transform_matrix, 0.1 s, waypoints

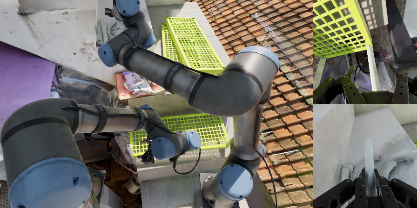R 679 175 545, 76 31 -57, 19 -95 -26, 19. L 167 56 164, 13 70 -70, -99 16 -2, 70. Camera -153 -29 1019, 57 2 -82, 3 -100 0
right matrix: 0.623 0.187 0.759 0.679 -0.091 -0.947 0.307 0.175 0.777 -0.260 -0.573 0.545; gripper: 0.019
left matrix: -0.094 -0.987 0.127 0.167 -0.697 0.157 0.699 0.056 -0.711 -0.023 -0.703 0.164; gripper: 0.070

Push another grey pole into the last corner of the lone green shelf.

right matrix: 0.681 0.115 0.723 0.676 -0.156 -0.942 0.297 0.120 0.715 -0.315 -0.624 0.548; gripper: 0.000
left matrix: -0.100 -0.987 0.127 0.167 -0.690 0.161 0.706 0.057 -0.717 -0.017 -0.697 0.164
